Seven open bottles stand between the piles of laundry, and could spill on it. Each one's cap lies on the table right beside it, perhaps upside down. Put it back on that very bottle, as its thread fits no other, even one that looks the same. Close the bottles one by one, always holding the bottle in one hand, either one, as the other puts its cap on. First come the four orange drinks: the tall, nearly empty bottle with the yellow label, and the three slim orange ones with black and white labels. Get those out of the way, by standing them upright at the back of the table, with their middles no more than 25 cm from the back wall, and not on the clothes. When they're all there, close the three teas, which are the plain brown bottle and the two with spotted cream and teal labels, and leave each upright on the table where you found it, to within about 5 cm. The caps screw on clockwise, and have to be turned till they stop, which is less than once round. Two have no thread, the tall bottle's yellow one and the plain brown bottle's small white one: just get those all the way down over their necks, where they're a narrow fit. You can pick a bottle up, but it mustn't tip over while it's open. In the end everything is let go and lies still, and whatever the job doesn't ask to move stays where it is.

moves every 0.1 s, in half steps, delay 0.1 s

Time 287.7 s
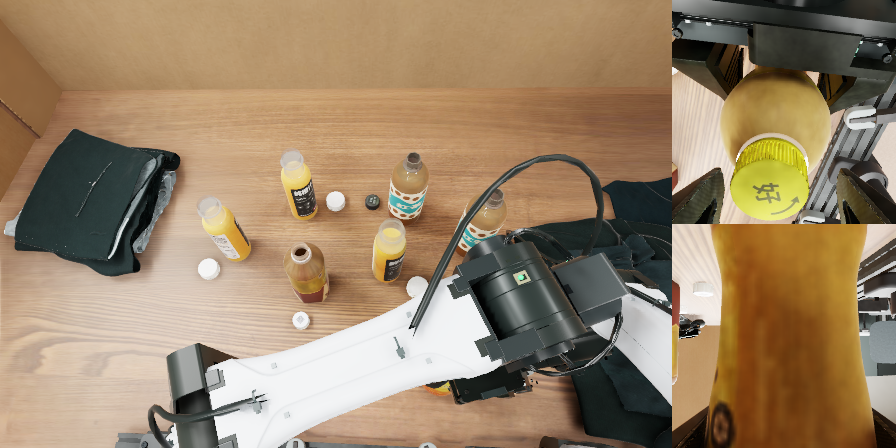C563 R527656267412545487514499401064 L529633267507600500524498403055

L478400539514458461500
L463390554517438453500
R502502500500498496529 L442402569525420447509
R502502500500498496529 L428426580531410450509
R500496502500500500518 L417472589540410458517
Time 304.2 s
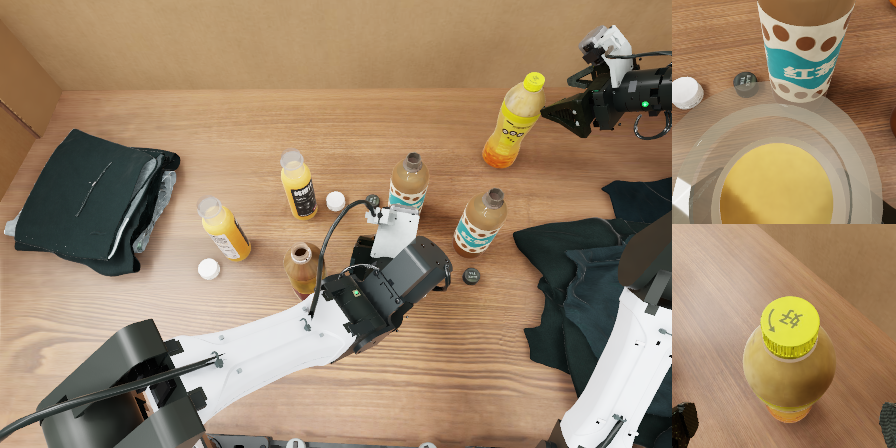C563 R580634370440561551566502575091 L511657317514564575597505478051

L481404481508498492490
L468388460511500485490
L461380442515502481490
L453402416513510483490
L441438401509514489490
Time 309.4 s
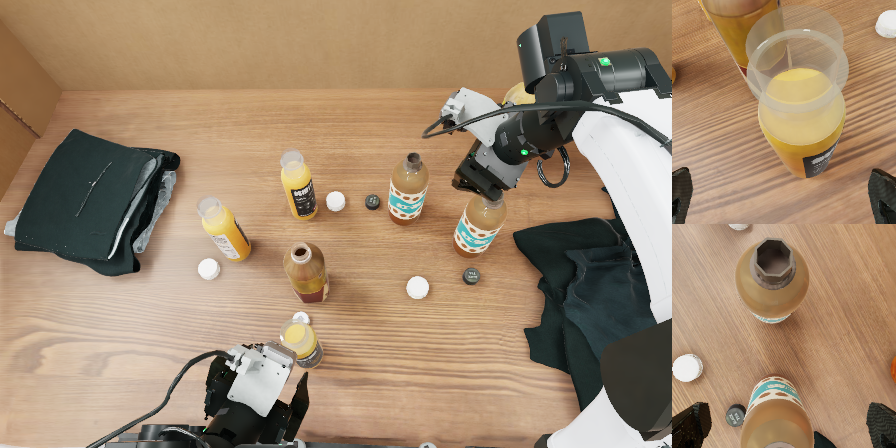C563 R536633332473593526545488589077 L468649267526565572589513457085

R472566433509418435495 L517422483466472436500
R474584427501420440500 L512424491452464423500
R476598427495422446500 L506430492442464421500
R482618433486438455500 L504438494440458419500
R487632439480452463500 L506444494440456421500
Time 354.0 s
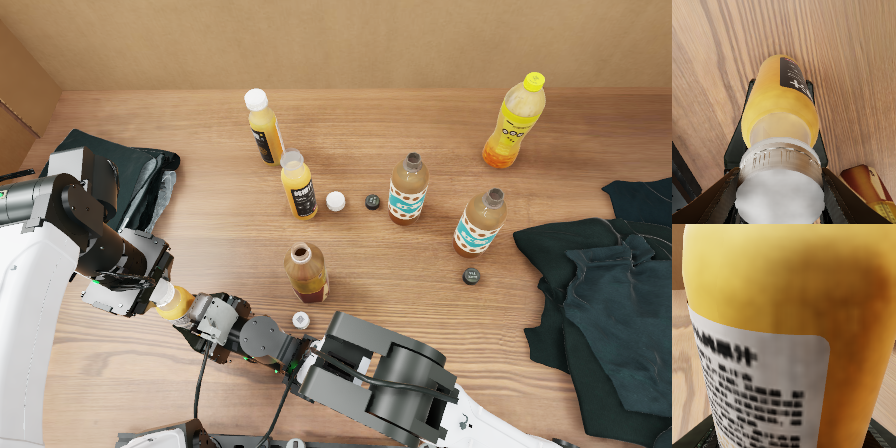C563 R422670292407505537537500593053 L425642292501600502539498592038

L500510500494626502490
L500510500496614502490
L500508500496606502490
L500508500496574502490
L500508500496548502490
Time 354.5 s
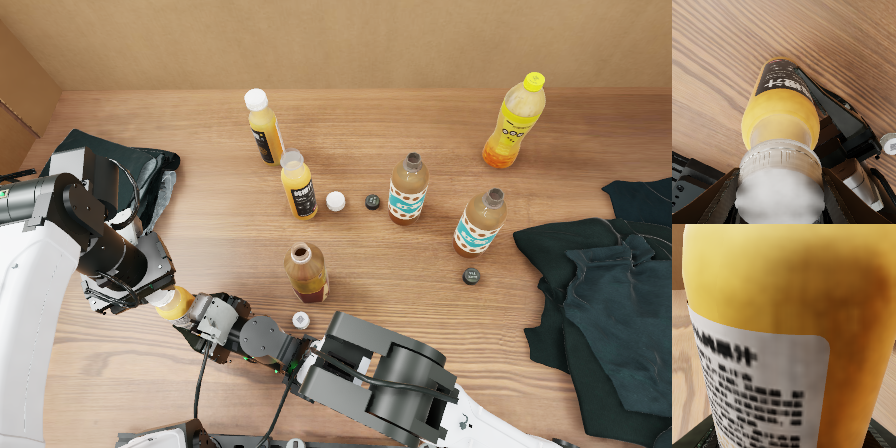C563 R422670292407505537537500593053 L425642292501600501590498543038

L500508500496526502490
L500508500496516502490
L500508500496512500490
L500508500496510500490
L500508500496508500490
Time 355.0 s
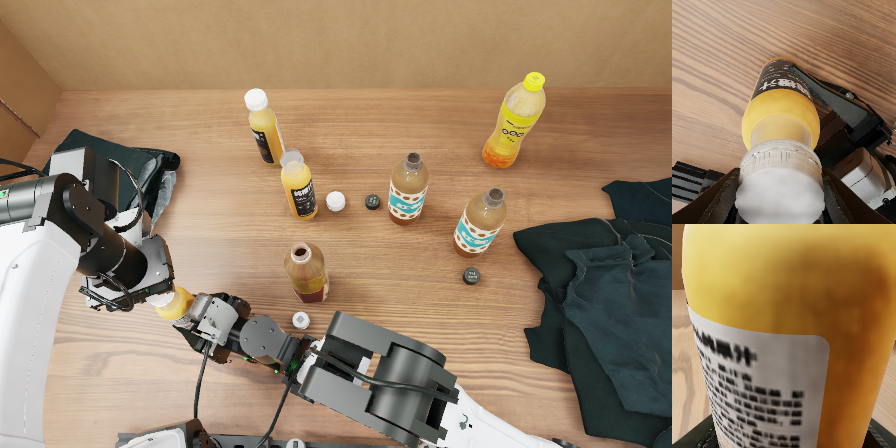C563 R422670292407505537537500593053 L425642292501600501594499534038

L500508500
L498506500
L498506500
L498506500
L500506500
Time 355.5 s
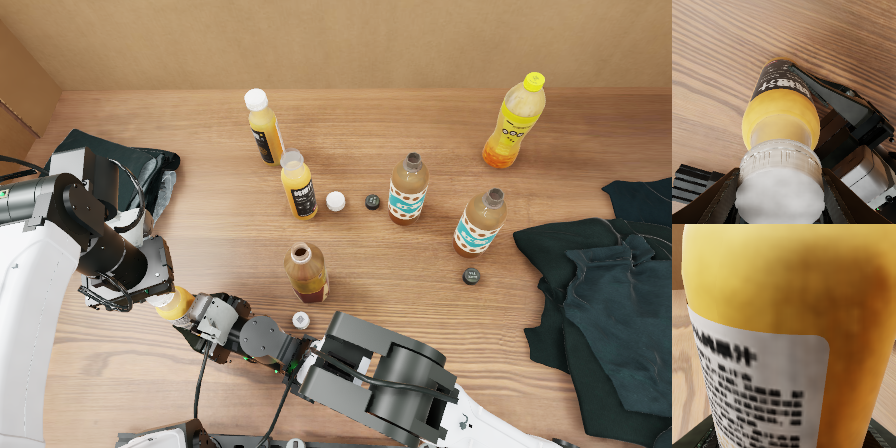C563 R422670292407505537537500593053 L425642292501600500595499532037

L500506500
L500508500496526500490
L500510500496554502490
L500508500496594502490
L500508500496626500490
L500506502498648500490
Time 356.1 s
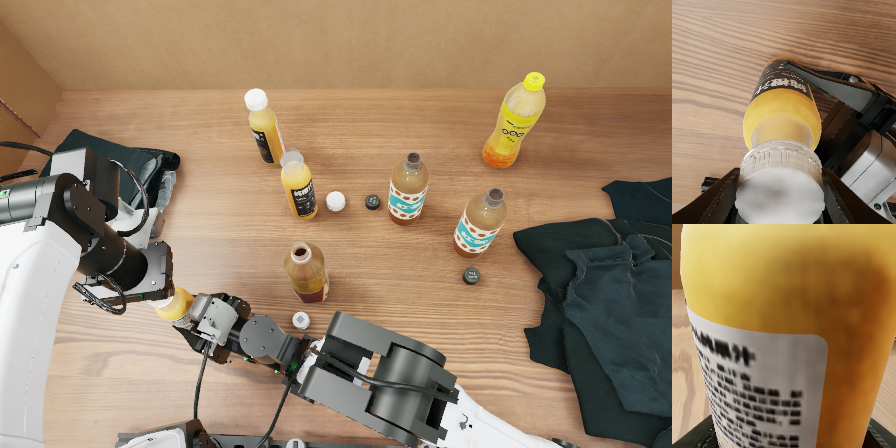C563 R422670292407505537537499593053 L425642291500600500600499498037

L498506504498662500490
L498504504498670500490
R498492500 L500504504498678500490
R496488500 L500504504498672500490
R496486500 L500504502496664500490
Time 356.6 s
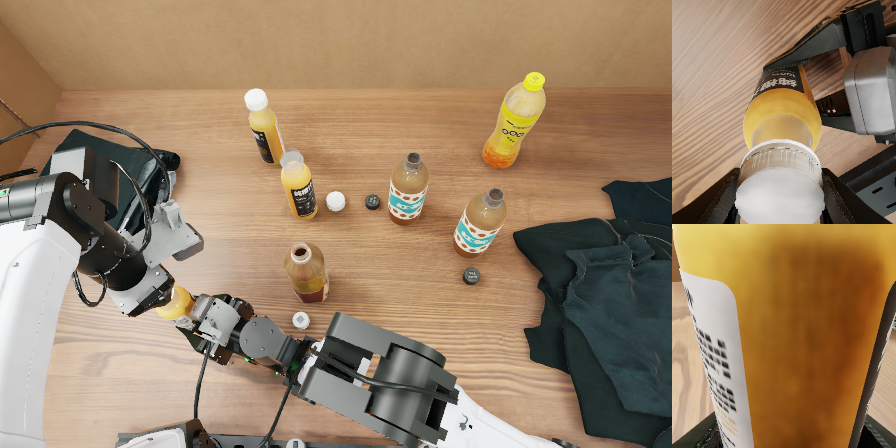C563 R423673292408508538538500592053 L425642292500600499558499418038

R494482500502498506500 L500504502496634500490
R492480498502496506500 L500504502498606500490
R492478496502496506500 L502504500498572498490
R492478496504496506500 L502504500496548498490
R492478496504496506500 L502504498496532498490
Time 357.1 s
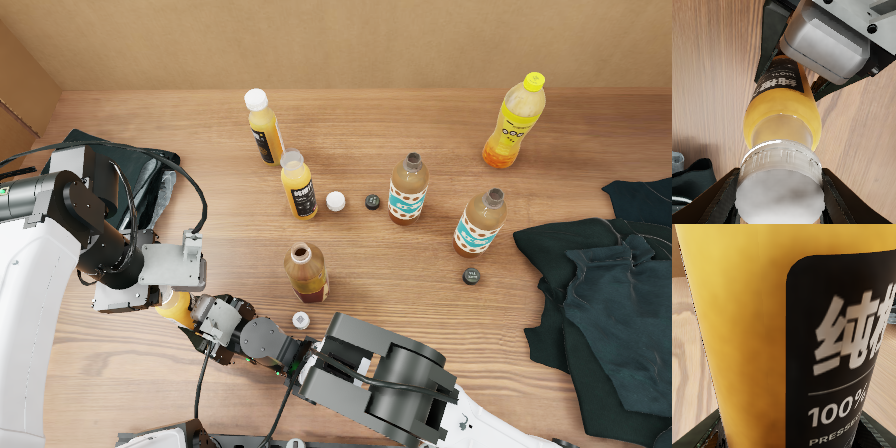C563 R423673292408509539539500592053 L425642292500600499507499400038

R492480496502496506500 L502504498496524498490
R492480496502496506500 L502504498496518498490
R492480496502496506500 L502504498496516498490
R492480498502496506500 L502504500498514498490
R492480498502498506500 L502504500498512498490
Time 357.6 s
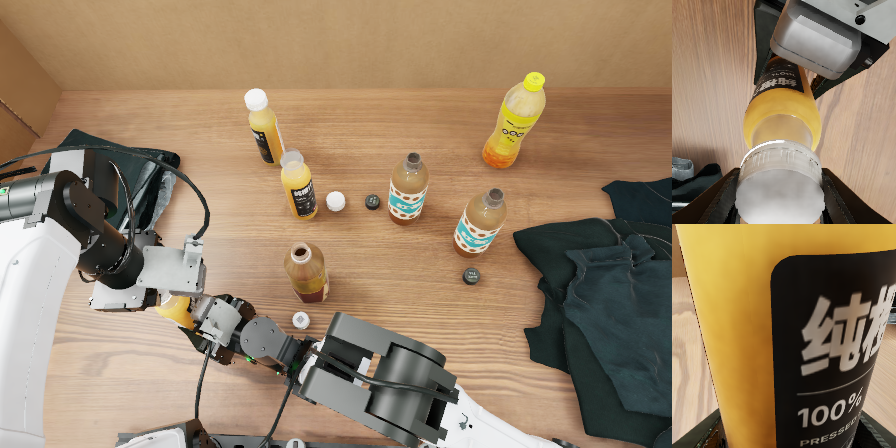C563 R423673292408509538538500593053 L425642292499600499501499400038

R494482500502498506500 L502504500496510498490
R494482500502500506500 L502504500496508498490
R494482500502500506500 L502504500498508498490
R494482500 L502504500498506498490
R494482500 L504504498498506498490
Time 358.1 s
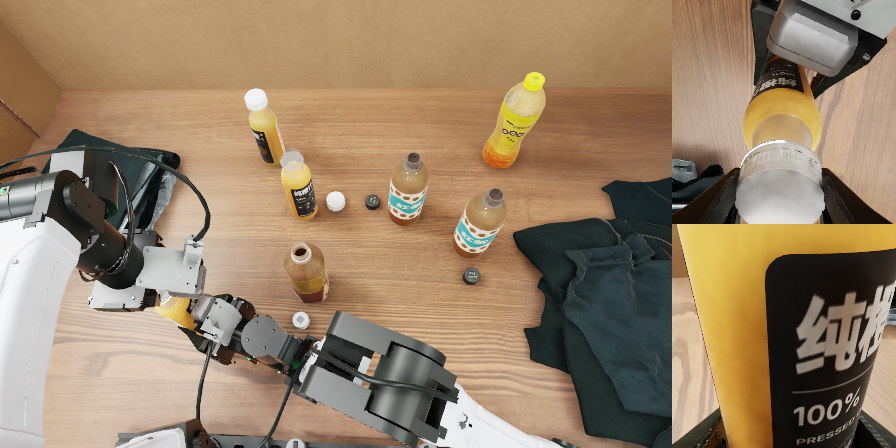C563 R423673292408509537537500593053 L425642292499600499499499400038

R494484500 L504504498498506498490
R494484500 L502504498498504498490
R494484500 L502504498
R494484500 L504504498
R494484500 L504504498
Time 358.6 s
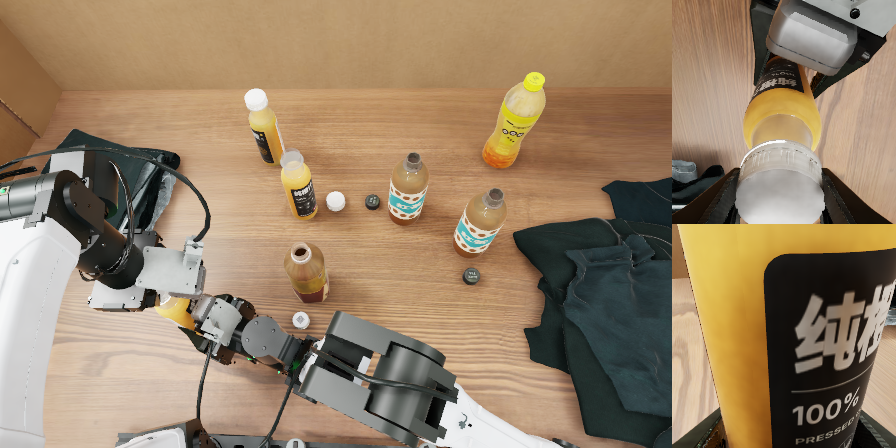C563 R423673292408508537537500593053 L425642292499600499498499400038

R494484500 L504504498
R494484500 L502504498
R494486500 L502504498
R494486500 L504504498
R496486500 L504504500
R496486500 L504504500
R496486502 L504504498
R498486502 L504504500
R498488502 L506504500
R498488502 L506504500
R498488502 L504504500
R498488502 L504504500
R498488502 L504504498
R498488502 L506504500
R498488502 L506504500
R498488502 L506504500
R498490502 L506504500
R498490502 L506504500
R498490502 L506504500
R498490502 L506504500
R498490502 L506504500
R498490502 L506500500498500496527
R498490502 L506498500498500496527
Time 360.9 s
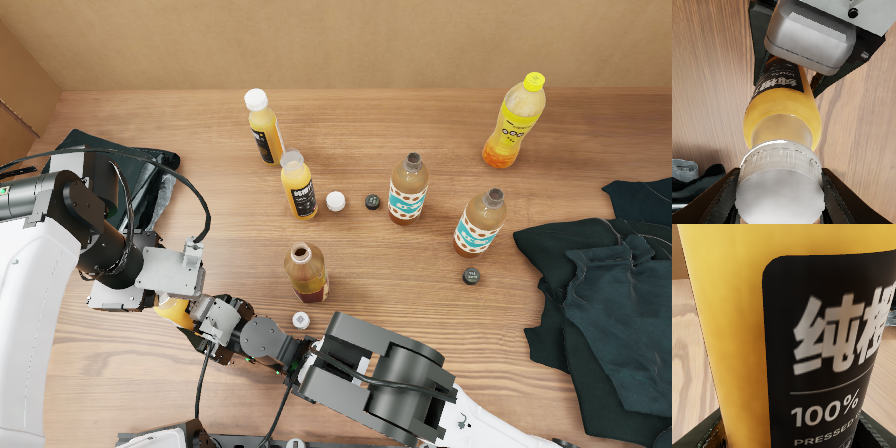C563 R422672292407506537537500593053 L424643292498600499496498400047

R504502502 L506494500500498496516
R520544507495506486500 L506486502504494496500
R525560511493506482500 L506466504506492496500
R525560511493506482500 L508446504506492496500
R522552507495506486533 L503426510512486495500
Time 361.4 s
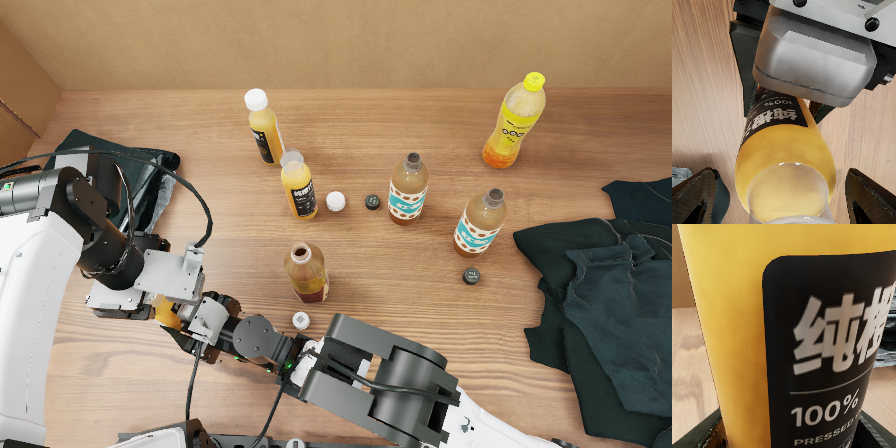C563 R419666291406501535535500594053 L424642290498600494492494400063

R516536505497506490533 L499420512518482493500
R512532505498504492517 L488430503527470485500
R512532505498504492500 L482440493535460478500
R528526496498502492500 L477452483542442466507
R545522490498502494500 L479462481550432455507
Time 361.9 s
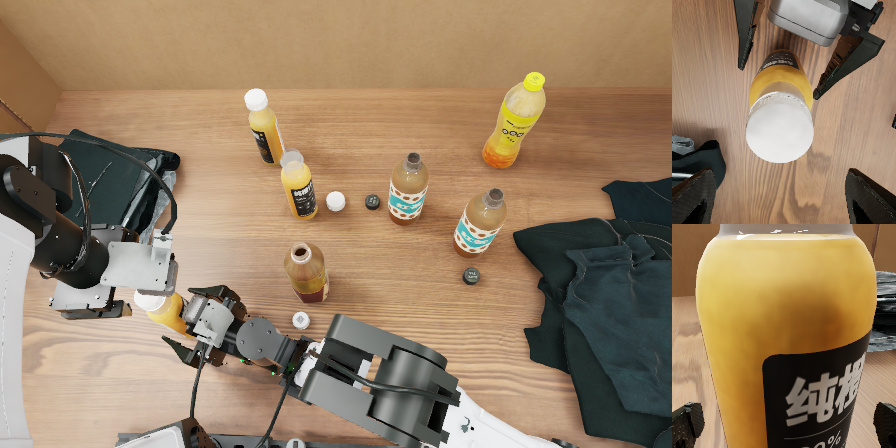C563 R421669290406504535535500594085 L419632289503600502506502400065

R559510485 L489496481545426441513
R559492485 L501522488540428430510
R559486485502502500500 L518540499540434418511
R559486483504500498500 L529544510541440412507
R544474492517498485500 L544536528546452417500
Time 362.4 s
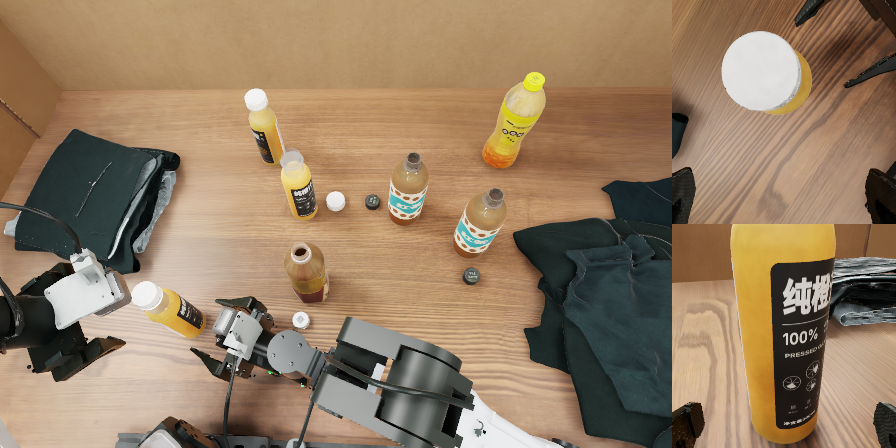C563 R435670285407507536536499593085 L413641281533589531559507419085

R524458505531494472500 L546530544548464425500
R511428513552490457500 L543512546543474442500
R505404514567486450500 L534498544537478452500
R511388517571486446500 L520482537528482470500
R515382527571486444500 L510474528521484479500
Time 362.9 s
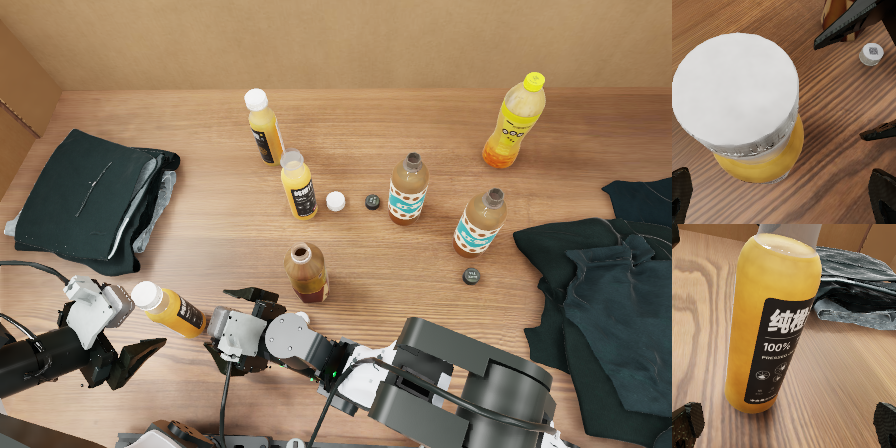C563 R440661287411526537529471591085 L420651284553569550569499428085

R529368557550496457500 L503472522515486485500
R541352582532506470500 L501476518511488489500
R555366597496522494500 L501478514509490489500
R560382601469534514500 L501478514509490489500
R561418597444540531500 L501482512508490492500
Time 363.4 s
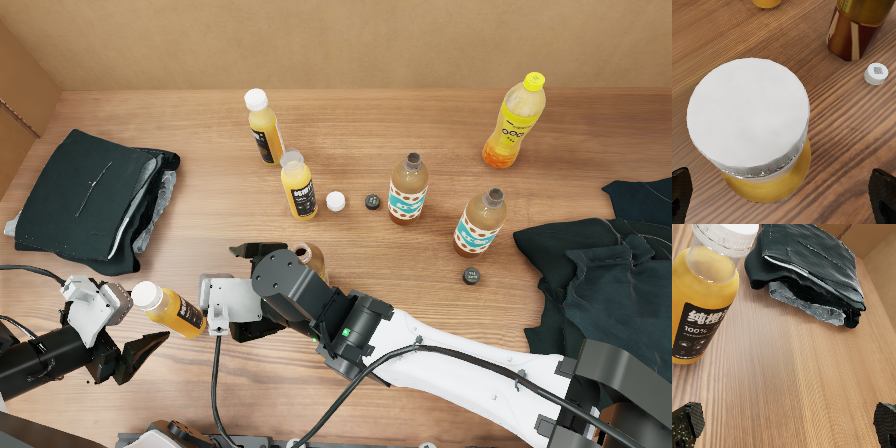C563 R454638302424547546521451585085 L420649286554563555571500430085

R557438587430542544500 L500486508504492494500
R557456583423542554500 L500490504502494496500
R554460581421540560500 L500494502
R559474591429534562500
R561488599435530562500
